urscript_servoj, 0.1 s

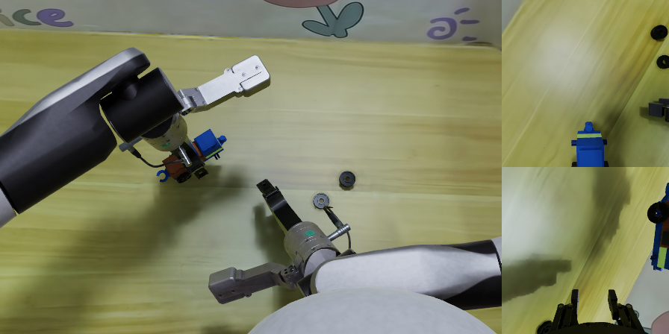R joints 60 29 -103 -117 -28 64 34, 365 27 64, 62 30 -72, 59 43 68, 38. L joints -84 43 97 -95 -64 67 -20, 429 150 101, 8 -15 -98, -87 -50 0, 30. Camera 112 61 1087, 29 0 -96, -1 -100 0
servoj([1.0464, 0.5026, -1.7908, -2.0381, -0.4949, 1.1211, 0.5863]) # right
rq_move(114) # right
servoj([-1.4647, 0.7518, 1.6997, -1.6506, -1.1140, 1.1779, -0.3538]) # left
rq_move(144) # left

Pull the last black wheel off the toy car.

servoj([0.8569, 0.4529, -1.8249, -2.0001, -0.7347, 1.1873, 0.4102]) # right
rq_move(111) # right
rq_move(162) # left
